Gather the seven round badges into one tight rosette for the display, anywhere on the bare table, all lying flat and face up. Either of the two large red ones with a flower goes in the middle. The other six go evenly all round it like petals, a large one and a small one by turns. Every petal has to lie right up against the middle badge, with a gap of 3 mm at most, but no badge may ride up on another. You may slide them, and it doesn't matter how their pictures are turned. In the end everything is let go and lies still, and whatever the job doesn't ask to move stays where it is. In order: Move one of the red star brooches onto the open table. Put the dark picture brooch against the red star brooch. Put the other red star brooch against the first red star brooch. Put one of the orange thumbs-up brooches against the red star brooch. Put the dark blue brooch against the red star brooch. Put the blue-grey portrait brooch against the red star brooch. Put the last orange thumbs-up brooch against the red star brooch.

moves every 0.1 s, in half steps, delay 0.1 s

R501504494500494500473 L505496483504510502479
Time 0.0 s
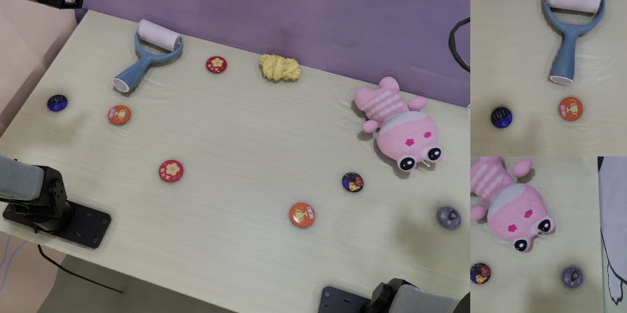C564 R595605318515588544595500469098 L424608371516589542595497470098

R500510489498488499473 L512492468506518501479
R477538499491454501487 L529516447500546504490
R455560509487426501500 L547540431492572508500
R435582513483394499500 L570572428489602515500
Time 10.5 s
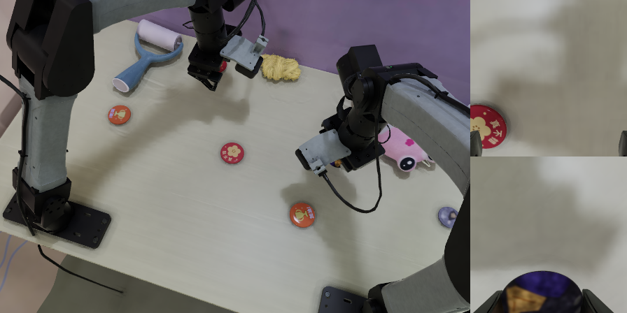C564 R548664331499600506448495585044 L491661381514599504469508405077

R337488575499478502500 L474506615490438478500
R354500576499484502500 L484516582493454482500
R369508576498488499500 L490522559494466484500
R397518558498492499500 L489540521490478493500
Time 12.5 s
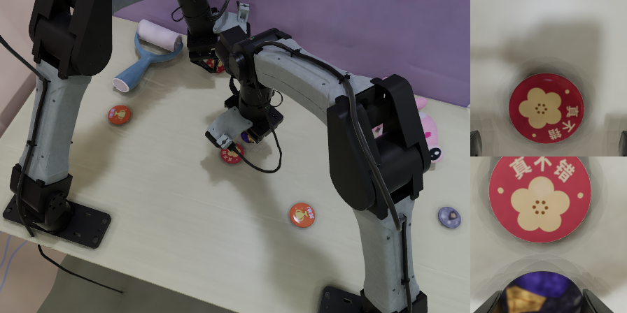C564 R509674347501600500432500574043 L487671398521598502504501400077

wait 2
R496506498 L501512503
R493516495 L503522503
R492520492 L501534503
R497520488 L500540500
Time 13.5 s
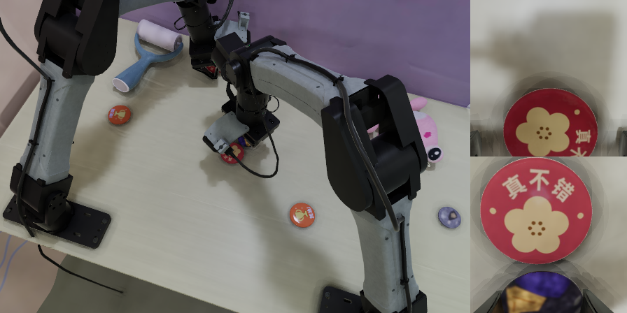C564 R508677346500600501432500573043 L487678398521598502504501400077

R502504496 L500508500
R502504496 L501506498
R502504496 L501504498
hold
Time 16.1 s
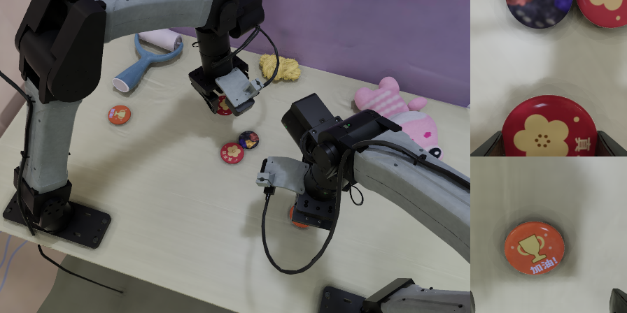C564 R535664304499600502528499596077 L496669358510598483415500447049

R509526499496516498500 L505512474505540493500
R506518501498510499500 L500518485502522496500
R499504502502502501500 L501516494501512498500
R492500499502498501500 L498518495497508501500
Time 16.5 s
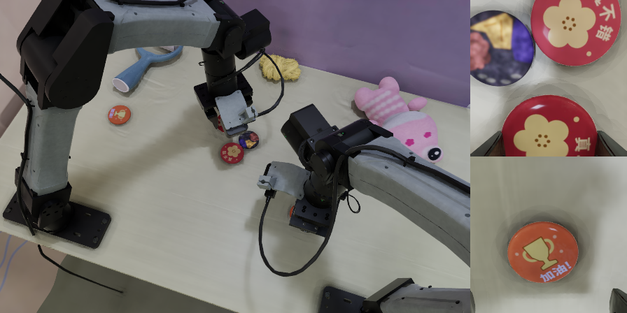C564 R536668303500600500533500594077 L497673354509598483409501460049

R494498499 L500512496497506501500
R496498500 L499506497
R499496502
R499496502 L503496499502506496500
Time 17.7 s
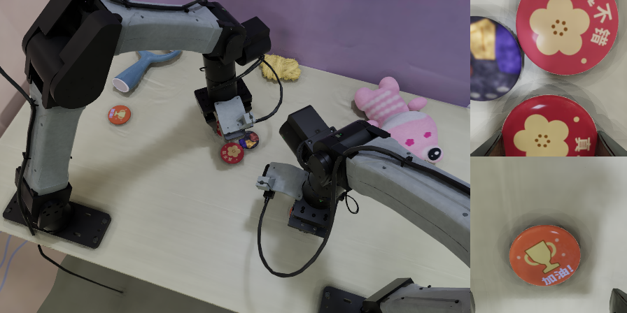C564 R535669303501600499533500595077 L496676353507598481407500463049

L502492501
L502492501
L502494501
L501494503
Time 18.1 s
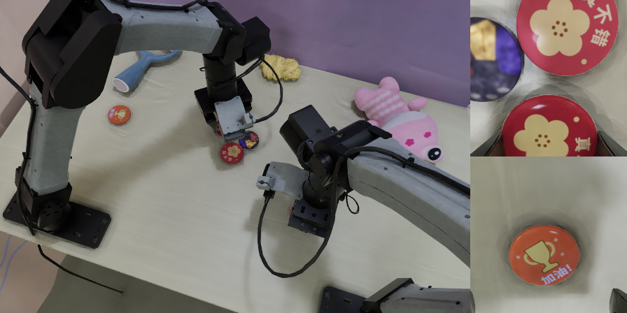C564 R535668303500600500533500595077 L496676353508598481407500463049

L500494500
L500496500
hold
hold
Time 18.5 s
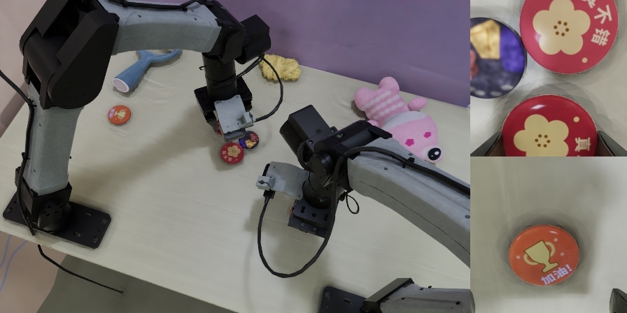C564 R535668303500600500533500595077 L496675353508598482407501463049

hold
R500514500 L500506496
R499530502 L502512490499502502500
R501542498 L503512488
R504550495 L505512489
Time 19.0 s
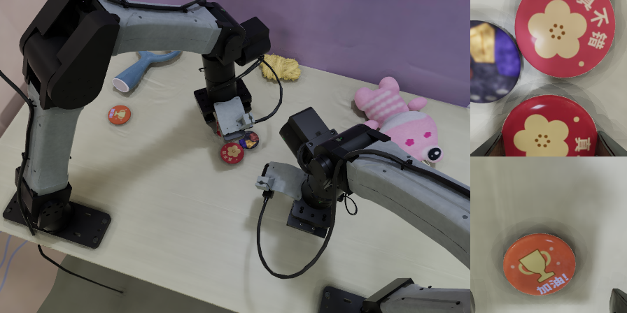C564 R535670304499600503533498594077 L496676352508598482407501464049

R506546492493500495500 L503510493
R506536492493500495500 L502508496
R505524493494500498500 L501506498
R504518495 L501506498
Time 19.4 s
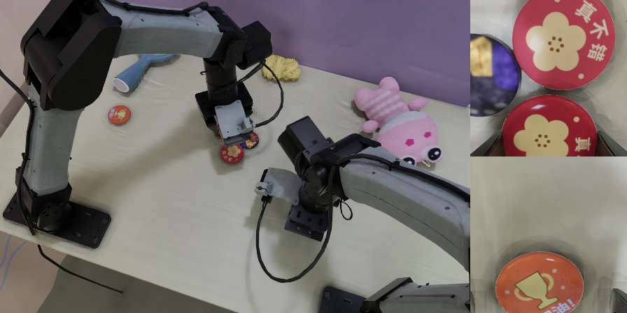C564 R535676304499600503533498594077 L497677351508598481406501465049

R504514495494500498500 L501506498
R502512494494500498500 L501504498
R502510494494500498500 L500504500
R504510495 L500504500
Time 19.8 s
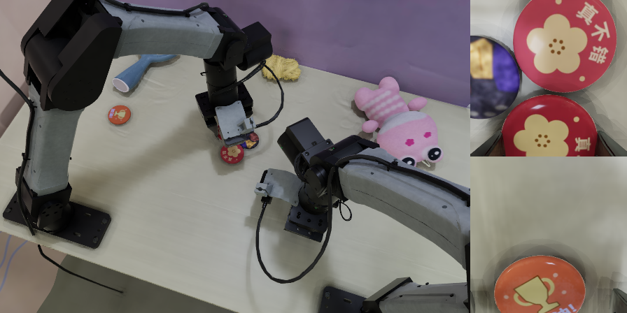C564 R535677304499600503533498594077 L497677351508598482407501465049

R504510495494500498500 L500504500
R502508496
R501504498
hold
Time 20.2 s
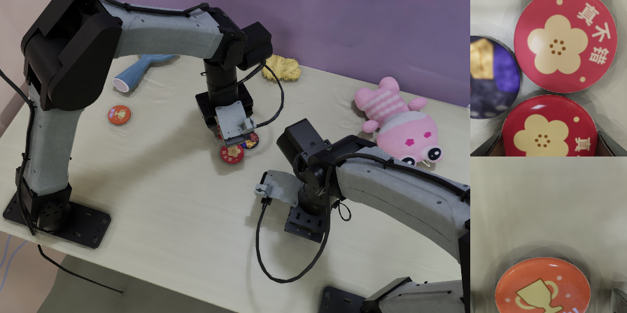C564 R535678303500600501533499595077 L497677351508598482407501464049

hold
hold
hold
hold
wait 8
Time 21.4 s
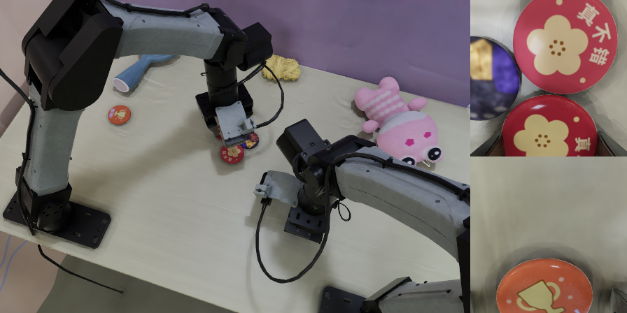C564 R535678303500600500533500595077 L497677351508598481407500464049

hold
L499500502500502500514
L499500502500502500506
L495474515505498493500
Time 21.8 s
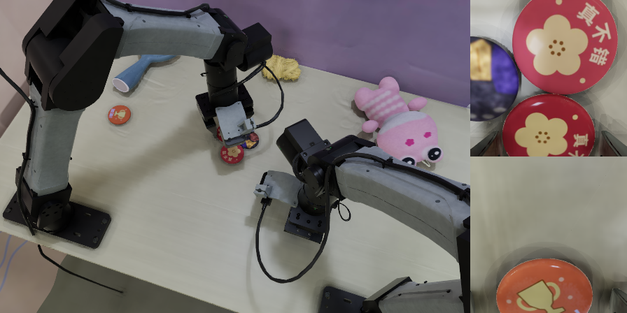C564 R535678303500600500533500595077 L497677351508598481407500464056

L492448529510492487500
R500500500500500500468 L498420534511492485500
R500500500500500500468 L508396536514494482500
R496480509509500504484 L488378534513486486506
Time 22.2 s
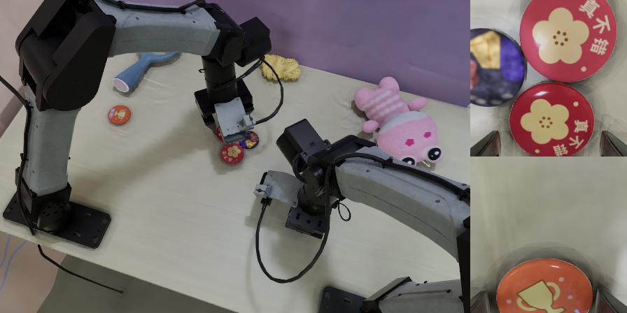C564 R535678303500600500533500595055 L497673352510598483407503463055

R490460518518500510500 L463368530512480488506
R484436526519500511500 L398394524511458496500
R482420531518500510500 L352426519510440502500
R474424545509502504506 L321462521508426506500
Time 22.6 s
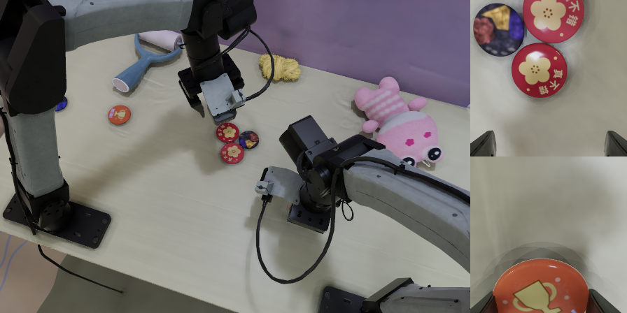C564 R534673305497600505533496594050 L488658354514598487412507453061

R465432557502506501500 L321482532510420507500
R442450588498510499500 L322490534510418507500
R424468615496516498500 L321492532511418509500
R416488625500518500500 L318494522508420512500
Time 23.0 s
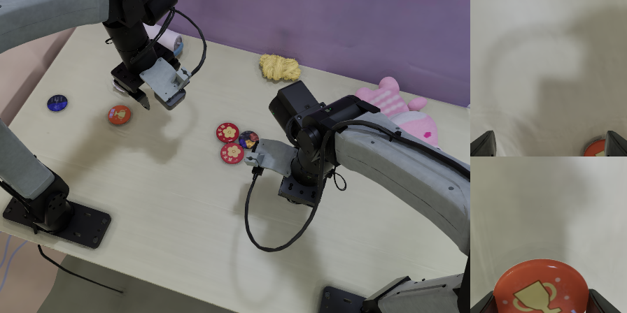C564 R528664315498600503534498594050 L458656359514599496439505421061

R416502618502520501500 L316494512504420515500
R431518588504516502500 L318496513503422514500
R443528567505514504500 L319498516503422514500
R471538522500510500500 L323516522500426515500
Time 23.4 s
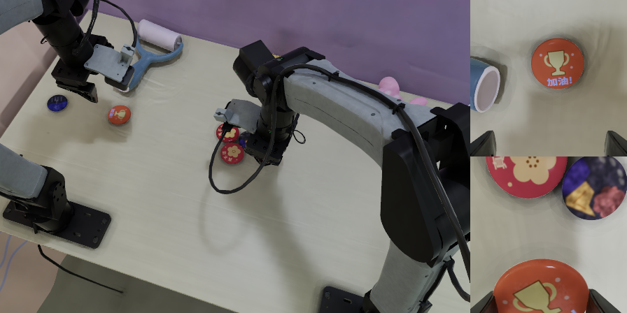C564 R516667333498600502541499591050 L428656364509600503480505402061

R490546498495506496500 L326534525496430514500
R497534488495504496500 L364558511493446512500
R498528488 L401570497490460509500
R497518492 L447558486493476506500
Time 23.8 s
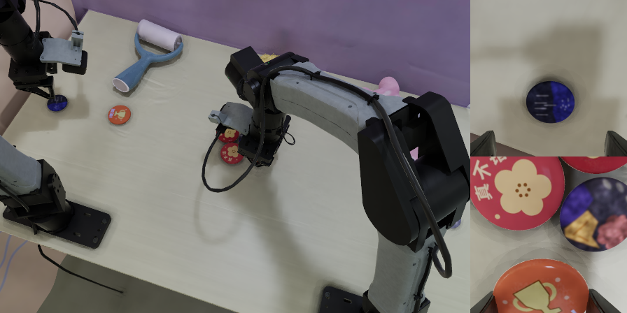C564 R514673334499600500543500590050 L402663369502600504516503401061

R498512495 L470548483494486504500
R498512495 L485530485497492503500
R498510495 L488518488497494503500
R498510495 L496512489497498503500
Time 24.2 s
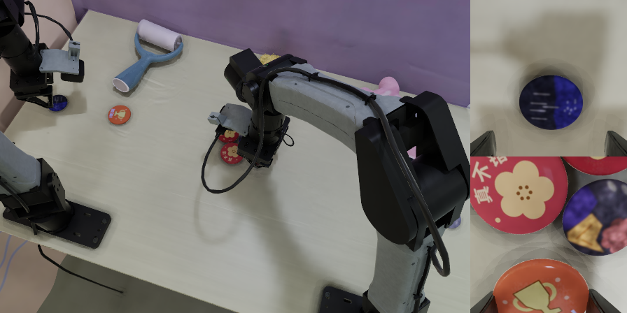C564 R514673334499600500543500590050 L399670368500600502521502402061

R498510495 L503510493497500501500
R500508496 L503508493
R501506498 L501506492
L499504491
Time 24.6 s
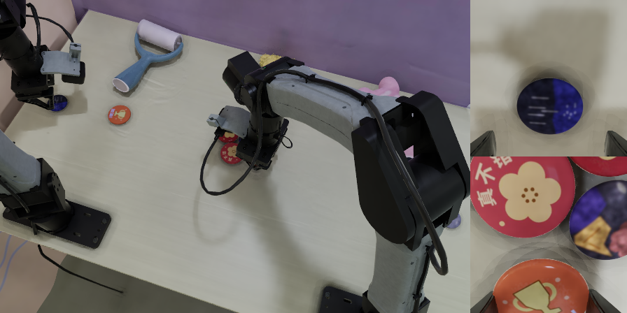C564 R513674333500600500544500590050 L399671368500600502521501402061

L499504493
L499502493
L499502493
L499502493
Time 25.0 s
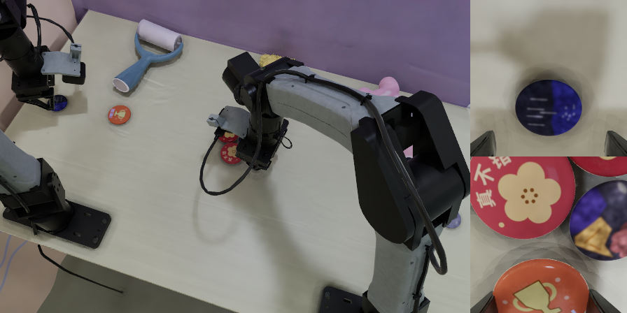C564 R513675333500600500544500590050 L399671368501600501521501402061

L497500497
hold
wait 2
R500506500 L498508504
R497512501 L498520506
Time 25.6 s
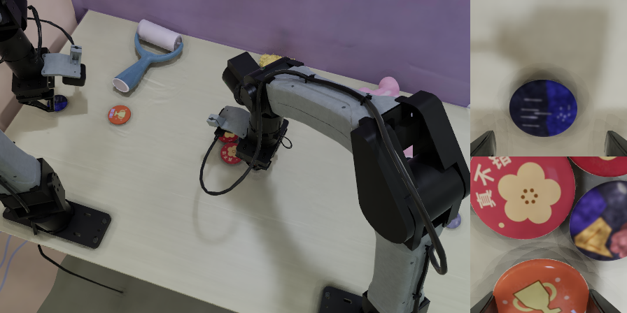C564 R513675333500600500544500590050 L399672367500600501521501402061

R496514500 L498530504
R496514500 L498538499
R497508501 L499532497
R500504500 L500524496
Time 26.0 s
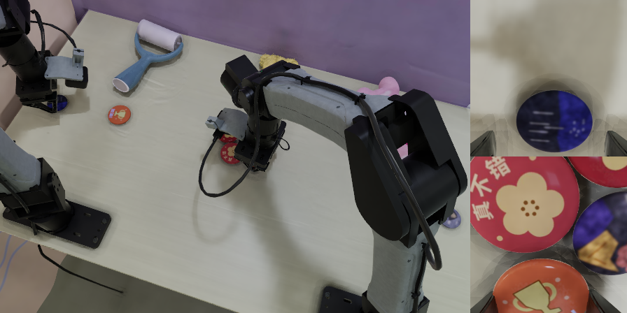C564 R512677333500600500544500590050 L398676369500600502521502402061

L500516496
L500514496
L499510497
L499508497
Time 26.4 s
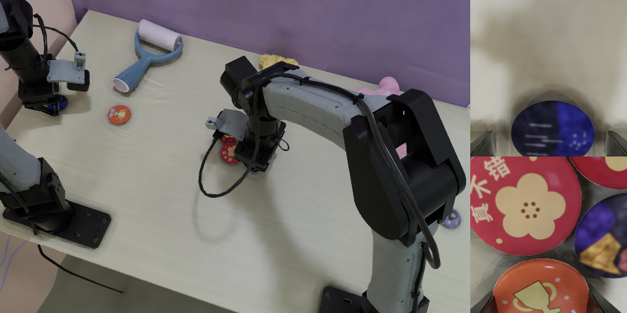C564 R512677333500600500544500590050 L398678368500600502521502402061

L499506497
L499506497
L499506497
L498504499
hold
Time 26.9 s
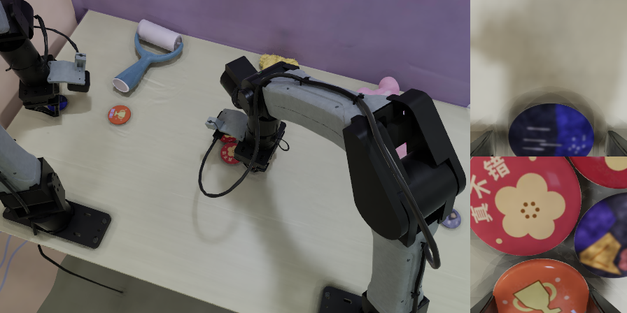C564 R512677333500600500544500590050 L398679368500600501521501402061

hold
hold
hold
R499500502500498500514 L500500500500500500477
R499500502500498500506 L500500500500500500477
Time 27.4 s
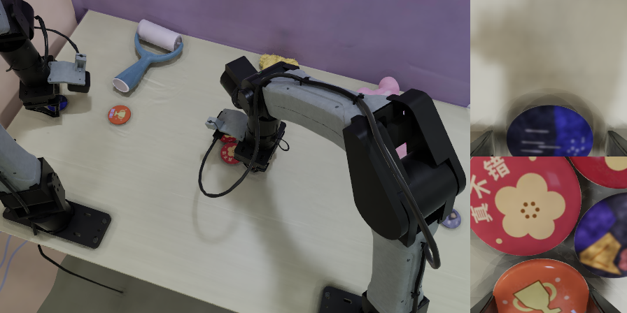C564 R512677333500600500544500590052 L398679368500600501521501402055

R506474507505502504500 L498478510510500502489
R510450511512504507500 L497456518519500506500
R509422524516506509500 L503430529522504505500
R505398533517506512500 L510412537522506505500
